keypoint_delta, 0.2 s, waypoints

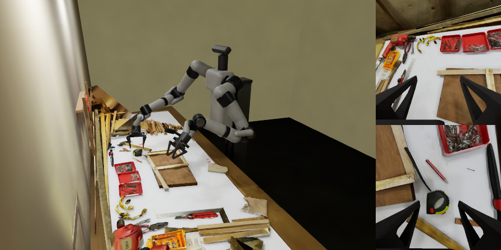R -330 758 1670, 4 91 -40, -100 0 -10, 78. L -86 641 1306, -61 66 -44, -37 25 89, 89. Base. Camera 821, 0 34 94, 100 0 0

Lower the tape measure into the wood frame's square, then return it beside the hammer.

R499461508503501502494501500 L500500500 B500500500
